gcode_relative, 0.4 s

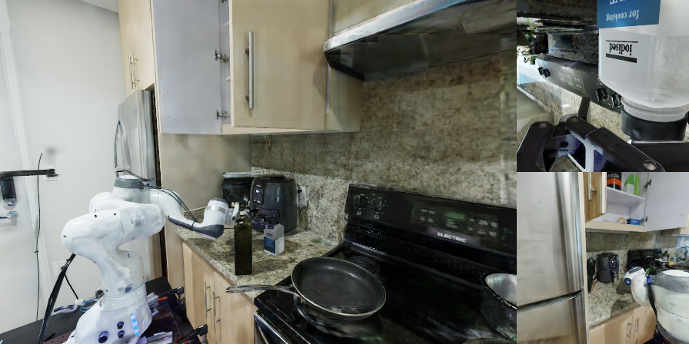R 618 -21 150, 67 -74 -10, 74 67 -1, 88. Camera -43 -740 544, 61 78 -14, 79 -62 0

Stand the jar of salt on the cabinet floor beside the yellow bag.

G91 G1 X-0.6 Y0.7 Z0.1 A0.2 B0.2 C-0.1 S47.8
